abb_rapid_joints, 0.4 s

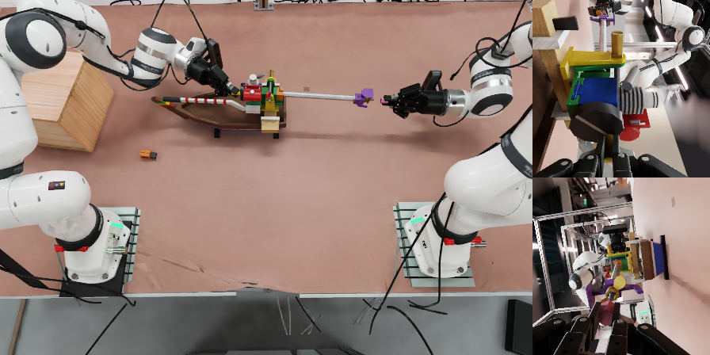R joints -14 27 -8 -141 74 83 -69, 382 -390 158, 7 100 1, -20 2 -98, 17. L joints 10 53 -33 -100 -55 94 49, 410 97 178, -62 -79 3, 3 1 100, 12. Camera -225 8 1027, 37 -1 -93, -2 -100 0
T_ROB_R: MoveAbsJ [-14.2,26.8,-7.7,-141.2,74.0,82.7,-68.6], vmax, fine, tool0;
T_ROB_R: g_MoveTo 17.5;
T_ROB_L: MoveAbsJ [9.8,53.5,-33.0,-99.8,-55.3,94.5,49.2], vmax, fine, tool0;
T_ROB_L: g_MoveTo 12.1;

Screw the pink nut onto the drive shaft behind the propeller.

T_ROB_R: MoveAbsJ [-15.4,27.7,-8.3,-139.7,72.4,80.9,-68.4], vmax, fine, tool0;
T_ROB_R: g_MoveTo 0.0;
T_ROB_L: g_MoveTo 0.0;
